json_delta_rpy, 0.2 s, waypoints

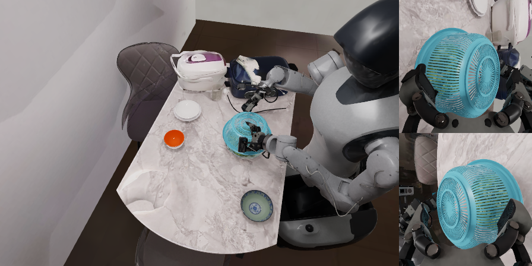R 305 -286 195, 70 47 -53, -15 -63 -76, 121. L 338 -140 192, 46 -70 -54, -13 -66 74, 121. Camera 644 505 1158, -7 -58 -81, -99 12 0

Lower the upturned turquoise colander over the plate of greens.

{"right": {"position": {"x": -0.7, "y": 7.9, "z": 4.6}, "rotation": {"roll": 1.0, "pitch": -0.2, "yaw": 1.1}}, "left": {"position": {"x": -7.2, "y": -8.6, "z": 5.8}, "rotation": {"roll": -1.4, "pitch": 0.1, "yaw": -1.3}}}
